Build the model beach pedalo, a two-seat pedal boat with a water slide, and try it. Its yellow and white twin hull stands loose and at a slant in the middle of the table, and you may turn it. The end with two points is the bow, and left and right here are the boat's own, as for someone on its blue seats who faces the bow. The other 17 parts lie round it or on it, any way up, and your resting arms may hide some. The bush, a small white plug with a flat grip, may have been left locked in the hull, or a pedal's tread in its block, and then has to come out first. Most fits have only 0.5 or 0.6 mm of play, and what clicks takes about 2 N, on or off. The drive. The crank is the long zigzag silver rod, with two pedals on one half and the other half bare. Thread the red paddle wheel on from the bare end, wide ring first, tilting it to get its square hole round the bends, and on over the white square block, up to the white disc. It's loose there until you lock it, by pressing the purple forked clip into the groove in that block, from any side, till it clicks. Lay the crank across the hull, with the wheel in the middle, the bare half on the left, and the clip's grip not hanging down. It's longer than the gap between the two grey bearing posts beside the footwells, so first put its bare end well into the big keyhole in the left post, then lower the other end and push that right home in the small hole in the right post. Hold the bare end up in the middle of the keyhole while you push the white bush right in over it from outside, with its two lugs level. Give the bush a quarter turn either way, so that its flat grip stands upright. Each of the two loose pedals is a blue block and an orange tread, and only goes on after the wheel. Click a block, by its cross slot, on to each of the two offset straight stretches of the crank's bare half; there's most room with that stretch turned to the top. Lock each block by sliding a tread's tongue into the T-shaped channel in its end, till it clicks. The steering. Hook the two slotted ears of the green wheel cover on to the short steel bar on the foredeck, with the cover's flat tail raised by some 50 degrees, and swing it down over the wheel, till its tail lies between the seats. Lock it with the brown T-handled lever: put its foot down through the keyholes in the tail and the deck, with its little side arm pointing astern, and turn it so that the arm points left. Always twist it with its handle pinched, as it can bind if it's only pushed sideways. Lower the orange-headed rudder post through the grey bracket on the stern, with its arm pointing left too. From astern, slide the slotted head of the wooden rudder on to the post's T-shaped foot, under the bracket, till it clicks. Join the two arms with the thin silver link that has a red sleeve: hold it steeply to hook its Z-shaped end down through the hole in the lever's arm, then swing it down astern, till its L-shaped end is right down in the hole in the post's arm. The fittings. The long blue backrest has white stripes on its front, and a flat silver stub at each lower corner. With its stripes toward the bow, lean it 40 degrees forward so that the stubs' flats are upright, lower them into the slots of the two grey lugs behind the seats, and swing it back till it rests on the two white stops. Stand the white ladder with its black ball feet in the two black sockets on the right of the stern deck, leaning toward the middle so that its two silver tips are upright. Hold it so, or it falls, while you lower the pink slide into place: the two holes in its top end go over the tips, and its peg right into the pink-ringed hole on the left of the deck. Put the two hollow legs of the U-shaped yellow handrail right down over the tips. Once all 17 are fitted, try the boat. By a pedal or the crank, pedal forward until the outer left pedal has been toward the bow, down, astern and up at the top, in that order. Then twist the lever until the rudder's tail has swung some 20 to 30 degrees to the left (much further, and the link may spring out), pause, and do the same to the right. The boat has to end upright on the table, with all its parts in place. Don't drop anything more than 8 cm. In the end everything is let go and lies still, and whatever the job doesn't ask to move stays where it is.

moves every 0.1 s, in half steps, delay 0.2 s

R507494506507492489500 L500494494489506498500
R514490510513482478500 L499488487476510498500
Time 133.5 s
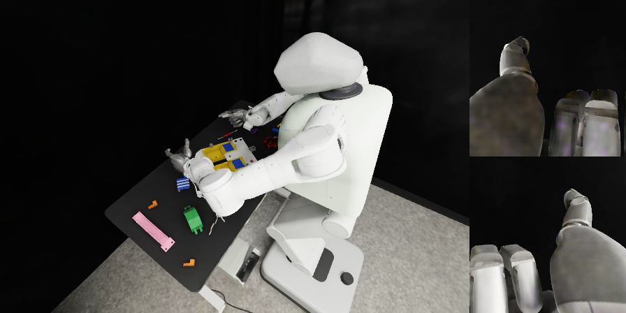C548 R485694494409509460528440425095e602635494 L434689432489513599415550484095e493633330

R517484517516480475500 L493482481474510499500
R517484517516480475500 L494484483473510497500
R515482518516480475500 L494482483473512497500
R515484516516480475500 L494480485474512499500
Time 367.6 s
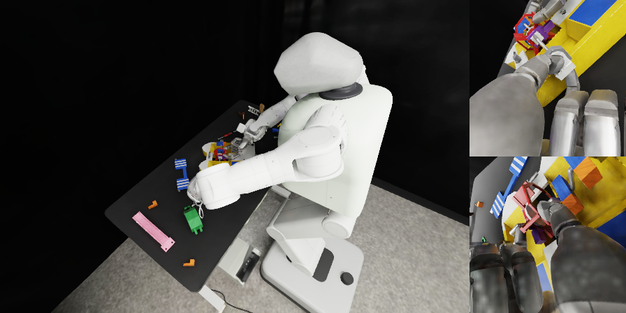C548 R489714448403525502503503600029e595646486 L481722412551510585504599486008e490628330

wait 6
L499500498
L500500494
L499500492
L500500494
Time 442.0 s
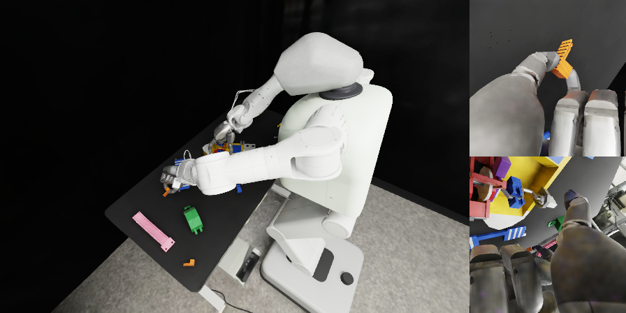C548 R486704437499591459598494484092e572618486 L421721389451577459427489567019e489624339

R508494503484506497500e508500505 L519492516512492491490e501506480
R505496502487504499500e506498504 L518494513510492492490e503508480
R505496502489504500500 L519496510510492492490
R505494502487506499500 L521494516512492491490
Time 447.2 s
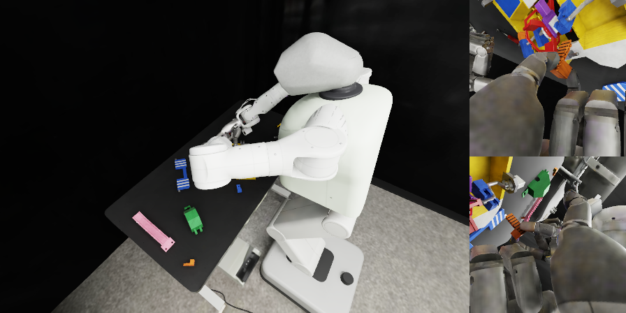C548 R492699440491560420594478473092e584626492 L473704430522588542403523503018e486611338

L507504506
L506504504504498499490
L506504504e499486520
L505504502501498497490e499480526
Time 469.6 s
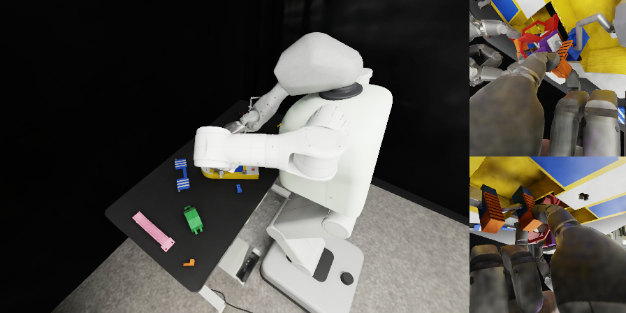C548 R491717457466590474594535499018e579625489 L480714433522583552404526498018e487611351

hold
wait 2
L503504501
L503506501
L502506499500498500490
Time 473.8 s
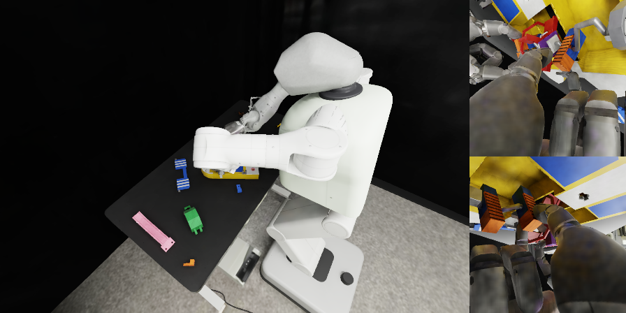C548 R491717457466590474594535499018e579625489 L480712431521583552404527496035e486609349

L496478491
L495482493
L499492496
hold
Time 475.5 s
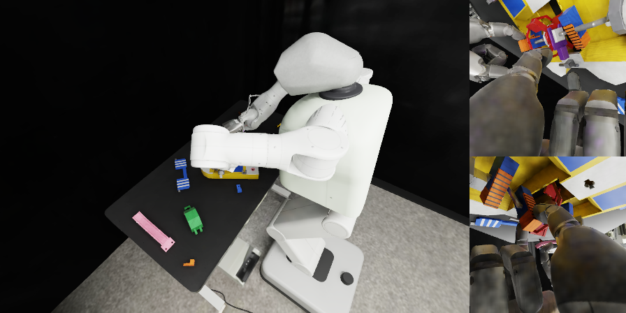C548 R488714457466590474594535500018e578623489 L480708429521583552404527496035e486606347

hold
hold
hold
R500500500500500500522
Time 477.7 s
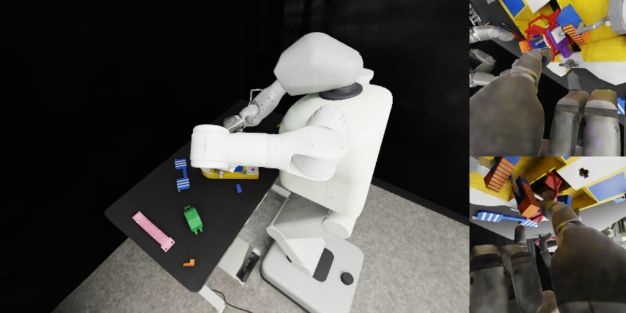C548 R490707459466590474594535499034e581619492 L480708429521583552404527496035e486606347

hold
hold
L508500493501506502523
L515498484501512504523
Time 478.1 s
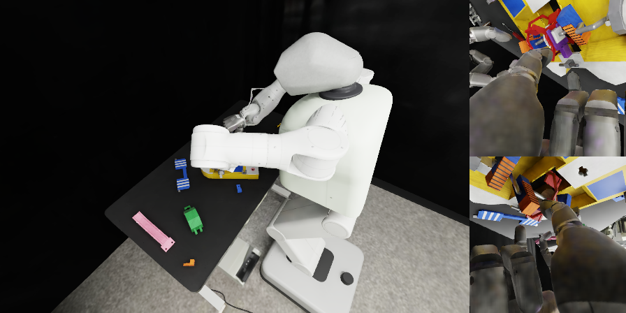C548 R490707459466590474594535499034e581618492 L480708429521583552404527496035e486605346

L518498480501514502512
L518498480501514502500
L521498481503514501500
L513498489503508501500
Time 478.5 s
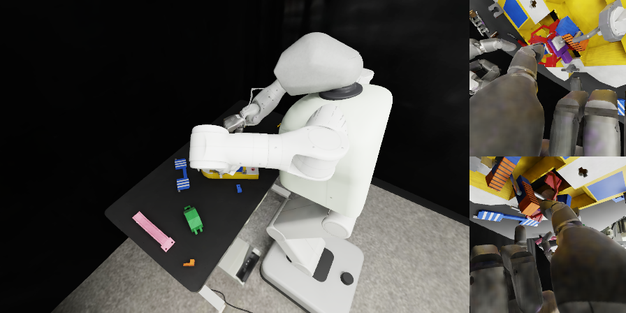C548 R490707459466590474594535499034e582618492 L483707425525583550403525506056e486604344

L512498487501508502500
L517498483501514502500
L518498480501516502500e500502472
L518500480501514504500e499504470
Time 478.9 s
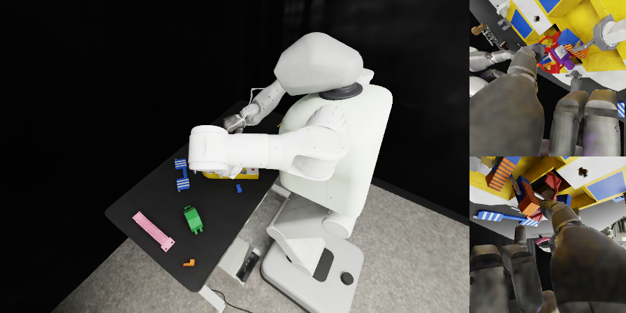C548 R490707459466590474594535499034e582618492 L487707422528582549404524515056e486603341

L514502482501510502500
L515502484503514501500
L516502481503520503500
L517504478501522504500
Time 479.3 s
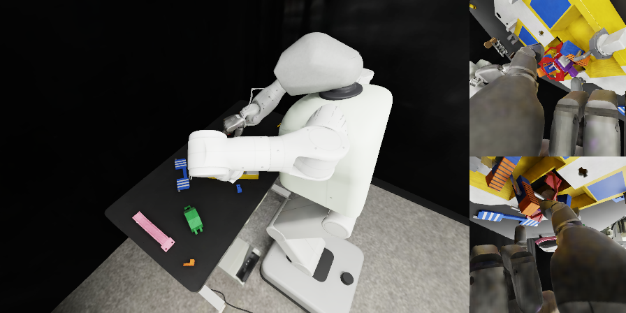C548 R490707459466590474594535499034e582618492 L490707418531582547406521525056e486603337

L513502484501514502500
L513504484501516502500
L514508480503522503500
L514508480503522503500e502506482
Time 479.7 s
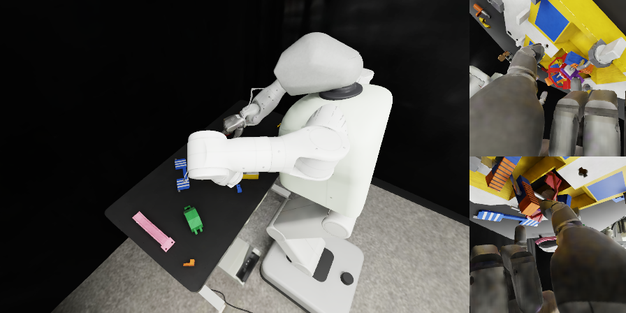C548 R490707459466590474594535499034e582618492 L493708415535583544409519536056e486602335

L516508479501524504500
L515510477501526504500
L512508481501522504500
L512510481501522504500
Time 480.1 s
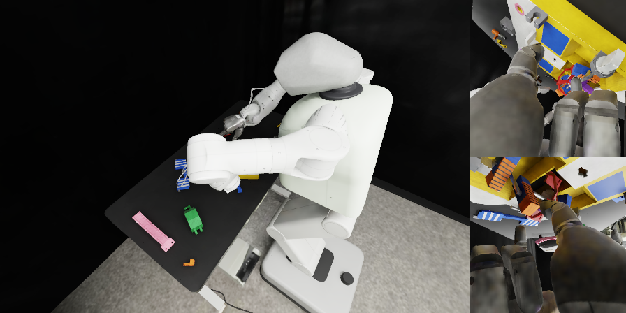C548 R490707459466590474594535499034e582618492 L496709411540583539416516552056e486603333

L514510480504526505500
L511510483503522503500
L511510483501522504500
L514512480501526504500
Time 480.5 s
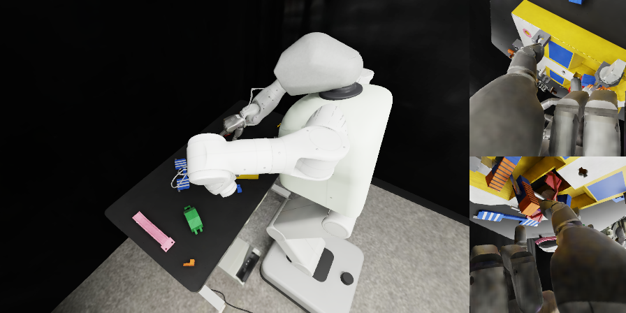C548 R490707459466590474594535499034e582618492 L499711406544583533427511568056e486603333

L511510483501520504500
L511512483501522504500
L511512483503526503500
L509510484501522504500
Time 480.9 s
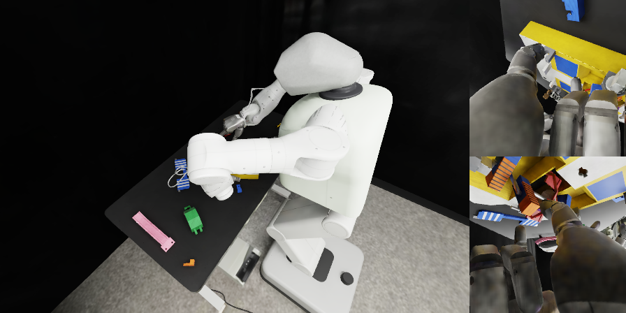C548 R490707459466590474594535499034e582618492 L501714402546585526440508579056e486604334

L505512485501520504500
L504512488503520503500
L507514489501520504500
L503510492501514502500
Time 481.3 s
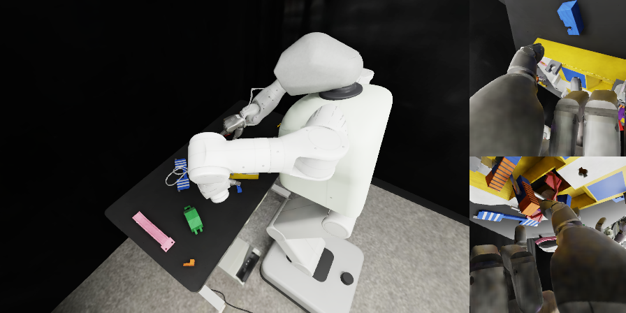C548 R490707459466590474594535499034e582618492 L502716399548585520453505588056e486606336

L500508496501512502500e500514496
L499510496501514502500e502516493
L496512495501512502500
L499512496501512502500
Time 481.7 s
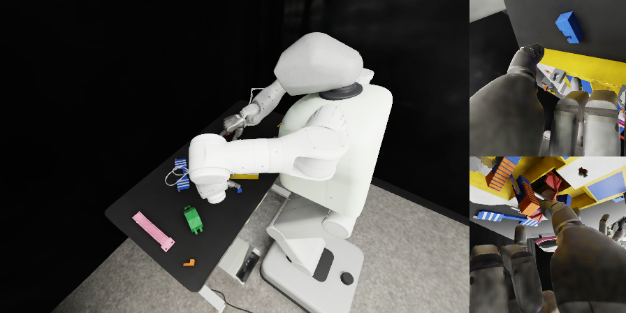C548 R490707459466590474594535499034e582618492 L502718398548586516463504593056e486608337

L499510498503510501500
L499508498503510501500
L499504498
L500504500500504500500
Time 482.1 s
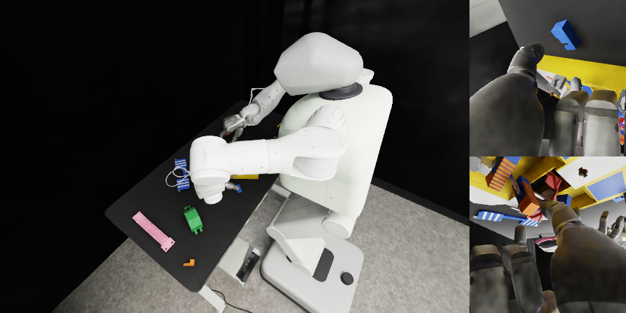C548 R490707459466590474594535499034e582618492 L502720397548587513470502595056e486610337

L497506499500506500500e502512489
L497506499500506500500e502514489
L497508497500504500500
L499506498501506502500
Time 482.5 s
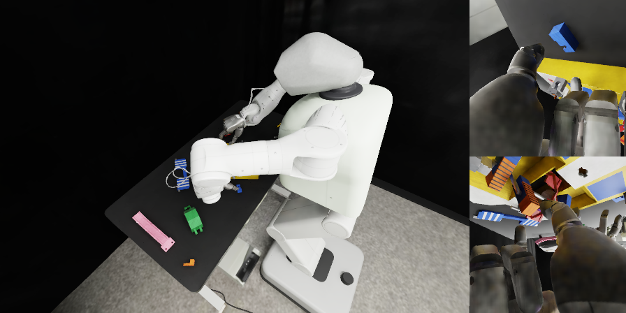C548 R490707459466590474594535499034e582618492 L501721397548587512474502597056e486612337

L500506500501508502500
L498506501500508500500
L497506499500506500500e502512493
L499506498500506500500e503512490
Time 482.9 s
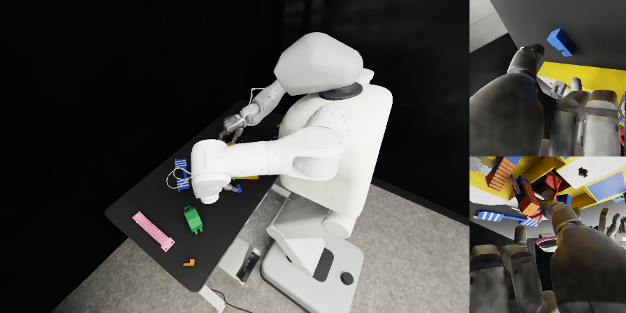C548 R490707459466590474594535499034e582618492 L501722397548587510479501598056e486614338

L499508496500506500500
L499508498501506502500
L500504500
hold
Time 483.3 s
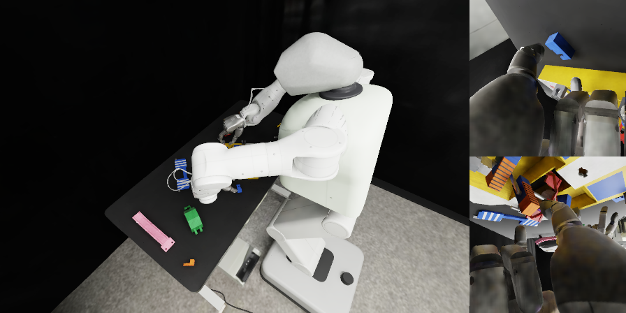C548 R490707459466590474594535499034e582618492 L500724397548588508483500599056e487615337

hold
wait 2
L504508500499500498489
L507514502499500498489
L509514501501502497495
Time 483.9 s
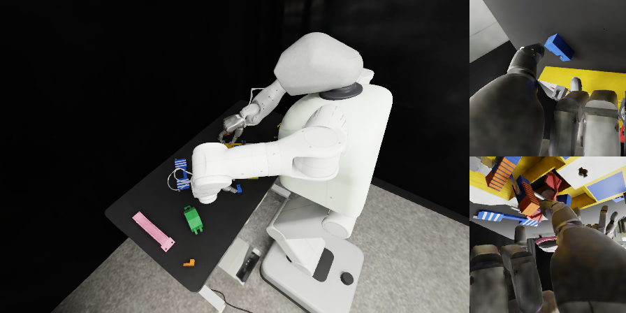C548 R490707459466590474594535499034e582618492 L500724397548588508483500599055e487616338

L509512501
L509512501500500496500
L505512502
L507512502
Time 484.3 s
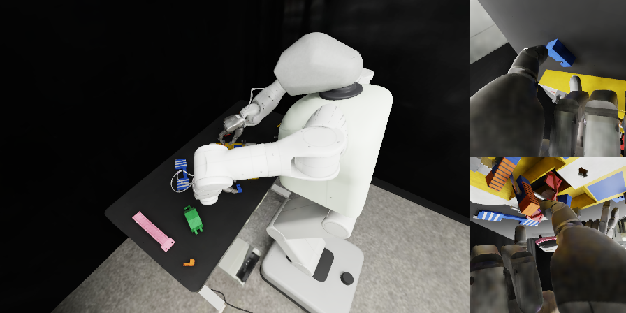C548 R490707459466590474594535499034e582618492 L502727397550586508484500599048e487619339

L507508502e504516488
L504508500499500498500e505516485
L501506497
L503504501
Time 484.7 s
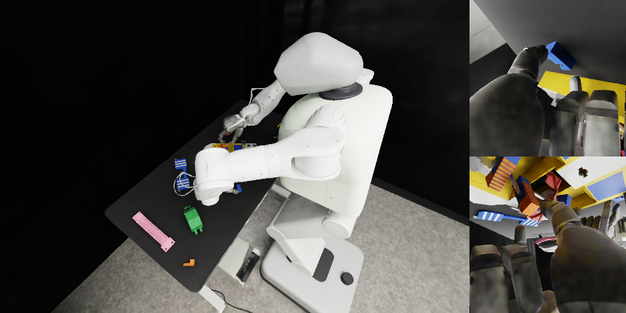C548 R490707459466590474594535499034e582618492 L503729397551586508484500599048e488622338

L503506501
L504506500
L504506500
L503506501
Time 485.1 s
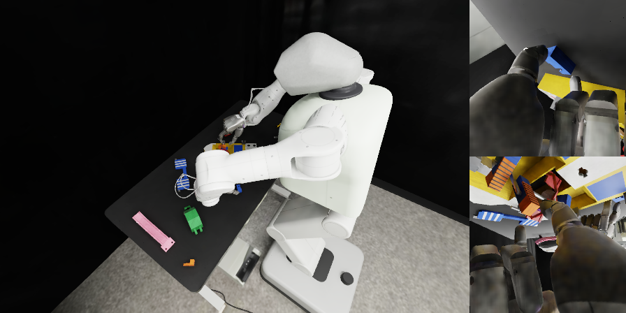C548 R490707459466590474594535499034e582618492 L504730397551586507484501599048e488623338

L503506501
L503506501e505512490
L503506501e504512488
L504506499
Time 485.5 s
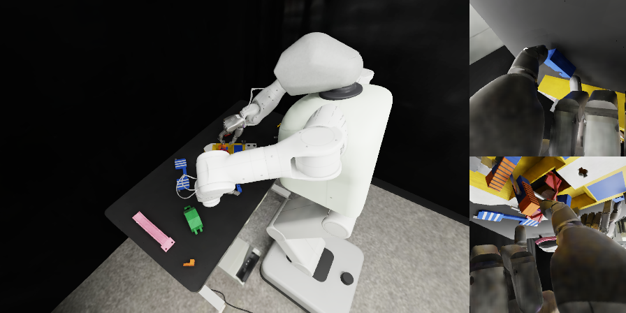C548 R490707459466590474594535499034e582618492 L505731398551586507484501599048e489624338

L504504500
L502506499500502500493
L500506500500502500493
hold
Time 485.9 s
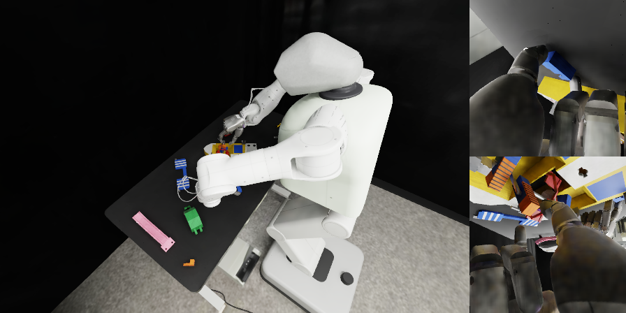C548 R490707459466590474594535499034e582618492 L505732397551586507484501599046e489626337

hold
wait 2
L500502500500498500492
L500502500500498500492
L497498499
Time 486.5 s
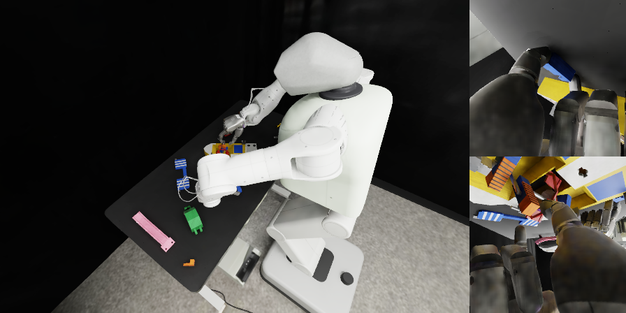C548 R490707459466590474594535499034e582618492 L506733397552585507485501599037e489626337

hold
hold
L500498500
L500494500
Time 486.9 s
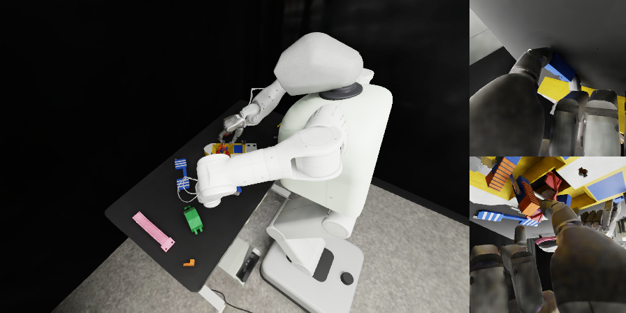C548 R490707459466590474594535499034e582618492 L505732397552585507484501599037e489626337

L500486500500500500489
L500482500500500500489
L498476501500500500489
L498472501
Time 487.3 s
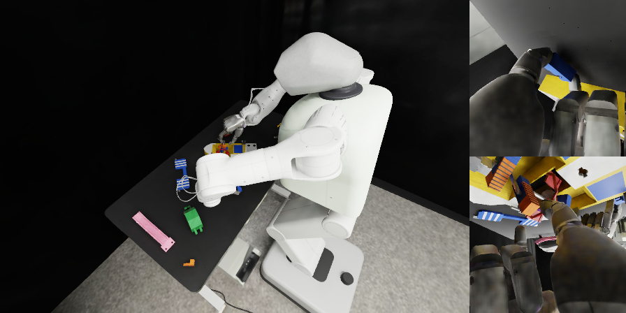C548 R490707459466590474594535499034e582618492 L506730397551585508484501599037e489624336

L498484501
L499496498
hold
hold
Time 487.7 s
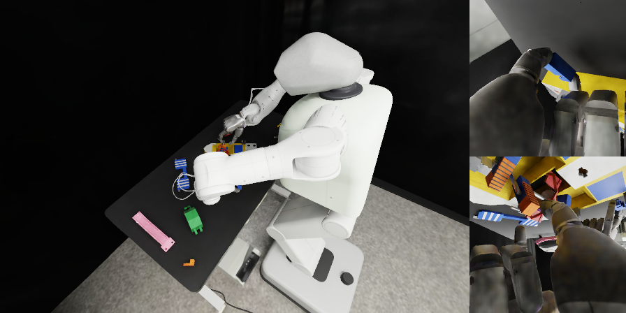C548 R490707459466590474594535499034e582618492 L505726397552585508484501599037e488621335

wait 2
L496490506502496499490
L493480511505492496490
L492476514507490495490
L494476513505490496490
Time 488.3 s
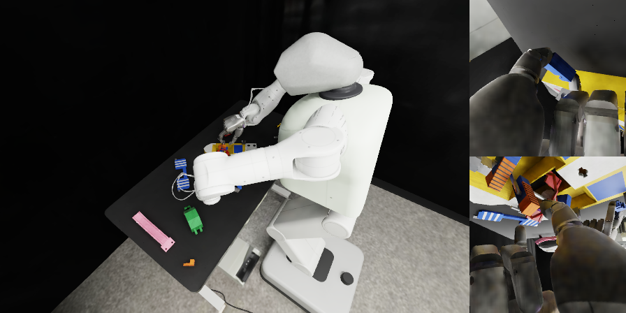C548 R490707459466590474594535499035e582618492 L505724398552585510481499598037e488620333

L492474514505488496490
L492476514504488494490
L495486508503494497490
L497484508503494497490
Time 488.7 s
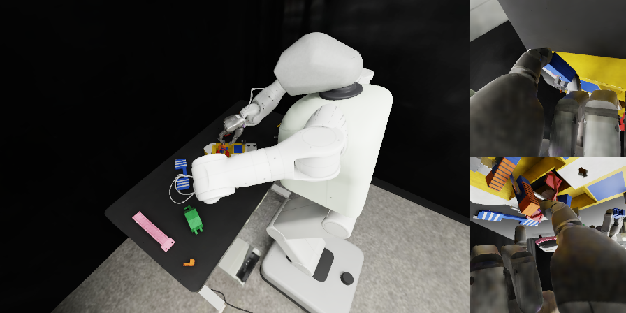C548 R490707459466590474594535499035e582618492 L504720401554583517474497597037e488619331

L493478511505490496490e505502474
L492476512505488496490e506502472
L493478509504490494490
L492476514506490493490
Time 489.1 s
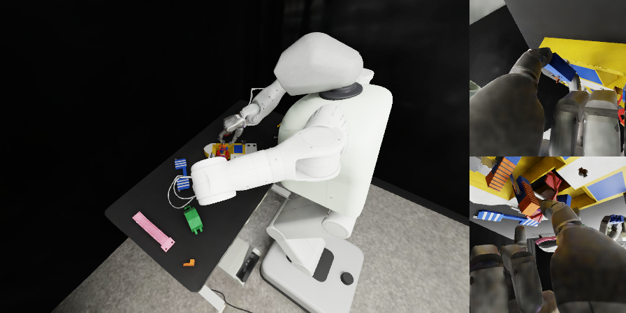C548 R490707459466590474594535499035e582618492 L502715403555580524467494594037e488618327

L494474513507488495490
L497484508504492499490
L492484507503494497490
L491478510505492496490
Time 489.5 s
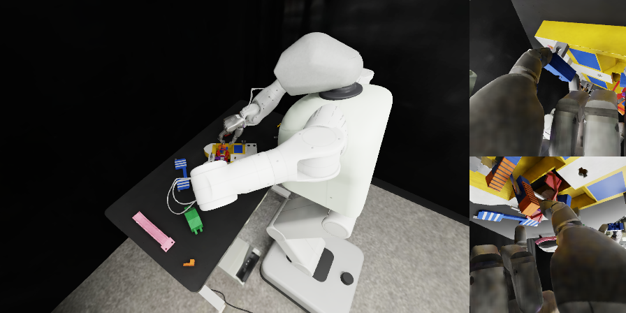C548 R490707459466590474594535499035e582618492 L501711405556577530461492592037e489617324

L491476510505490496490
L492476512505488496490e508504476
L492474512506488493490e509506473
L492478507506490493490
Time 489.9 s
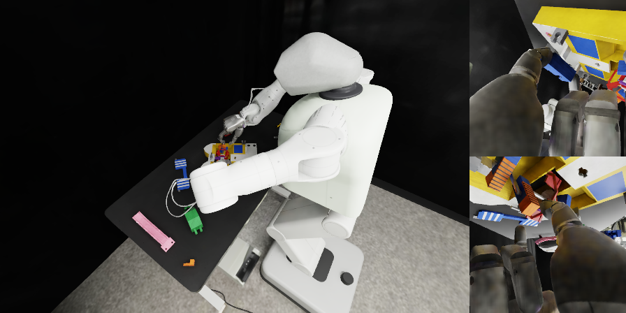C548 R490707459466590474594535499035e582618492 L499706408555575537454490588037e489617321

L495486504503494497490
L494486507503494497490
L491478510505490496490
L491474510504488494490
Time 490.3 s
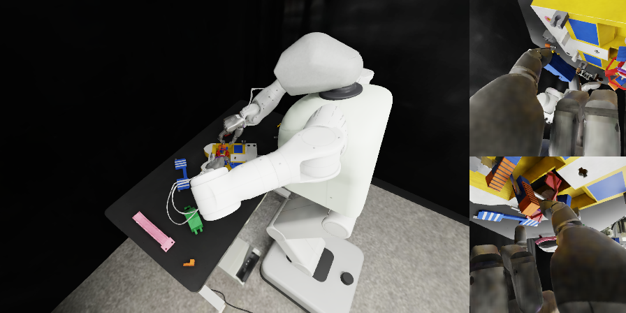C548 R490707459466590474594535499035e582618492 L498702409556571542449489585037e490617317

L488474509504490494490
L488476509505490496490
L490476508505490496490e509506479
L493486505503494497490e508508482
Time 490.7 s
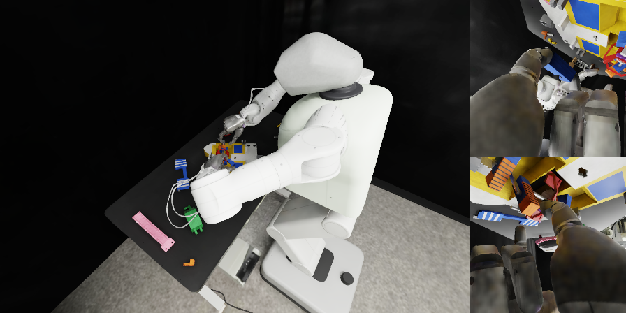C548 R490707459466590474594535499035e582618492 L496698411555568548442489581037e491616315

L494488502502494495490
L491478505504490494490
L489474506506488493490
L488474507507490495490
